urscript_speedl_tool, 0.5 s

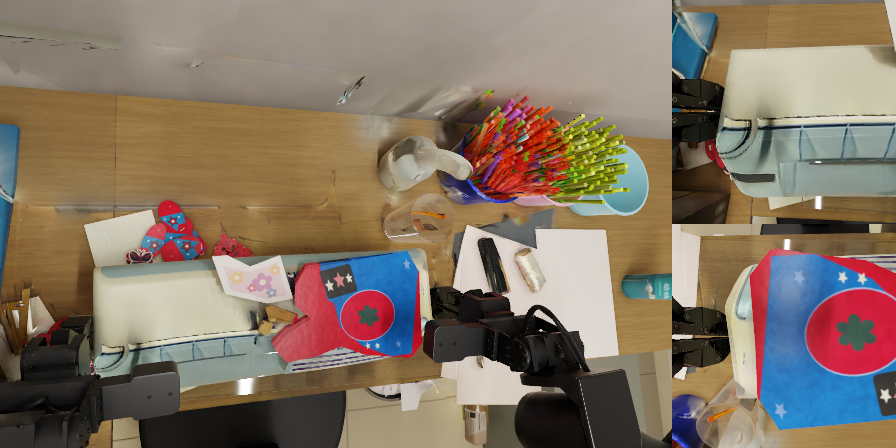R 419 715 -19, -8 97 24, -4 -25 97, 0. L -110 716 -55, 4 95 31, 6 31 -95, 0. Camera 842, 32 94 13, 95 -32 0

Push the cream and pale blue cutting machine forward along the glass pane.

speedl(in_tool([-0.021, -0.009, -0.003, 0.00, 0.00, 0.01]), a=5) # right
rq_move(254) # right
speedl(in_tool([0.017, 0.007, 0.000, 0.00, 0.00, 0.00]), a=5) # left
rq_move(255) # left
